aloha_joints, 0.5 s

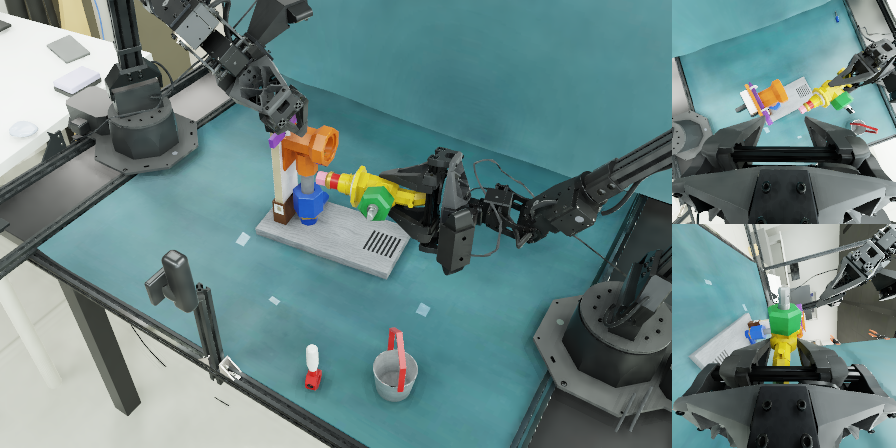R joints 4 -14 70 -10 -53 -71, -45 -111 187, -18 98 -8, 19 12 97, 40. L joints -26 15 -23 35 100 -90, -82 41 287, 53 -19 -83, -35 -94 -1, 68. Camera -682 -439 796, 61 40 -69, 55 -84 0
[-0.457, 0.260, -0.405, 0.616, 1.753, -1.578, 0.99, 0.068, -0.238, 1.214, -0.179, -0.920, -1.232, 0.59]

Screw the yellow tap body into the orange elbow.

[-0.445, 0.251, -0.425, 0.619, 1.746, -1.559, 0.99, -0.034, -0.285, 1.274, -0.180, -0.940, -1.560, 0.00]
